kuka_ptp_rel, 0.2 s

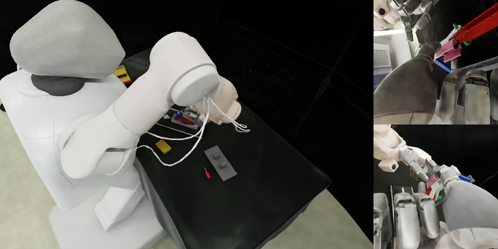R joints 141 -13 -87 105 66 39 -19, 369 -50 259, -28 96 -1, 6 3 100, 34, tips -47 -75 200, -44 -117 198, -22 -78 97, -3 -80 91, 16 -85 80. L joints 2 -28 50 114 -99 -44 -5, 400 23 215, 57 -82 0, 82 57 -1, 39, tips -46 73 197, -44 121 197, -25 78 97, -3 80 93, 15 86 83. Camera -18 -594 950, 36 49 -79, 80 -61 -1

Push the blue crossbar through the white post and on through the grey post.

R: PTP_REL {A1 -0.09, A2 -0.07, A3 0.32, A4 0.25, A5 -0.11, A6 -0.37, A7 0.17}
R: GRIP(36.5)
L: PTP_REL {A1 0.54, A2 -0.20, A3 -0.64, A4 -0.13, A5 0.12, A6 -0.54, A7 -0.22}
L: GRIP(41.6)
